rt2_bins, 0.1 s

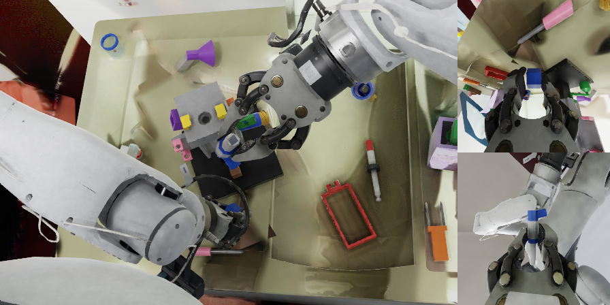R 285 -69 347, -50 78 -37, -67 -62 -41, 19. L 261 -6 59, 22 -18 -96, 48 87 -5, 27. Camera 105 -205 847, 31 25 -92, 11 -97 -23

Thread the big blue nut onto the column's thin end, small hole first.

0 128 128 128 127 129 129 255 129 128 125 129 128 128 255
